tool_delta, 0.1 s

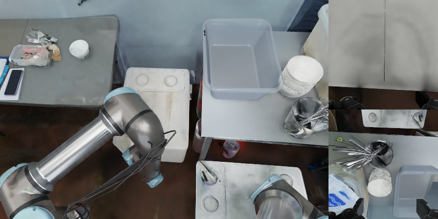R 474 510 349, 4 87 48, -100 1 5, 88. L -152 1363 444, -14 98 15, 99 15 -7, 87. Camera 1728, -4 89 46, 100 5 0

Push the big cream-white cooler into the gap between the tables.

L522503499500502499501
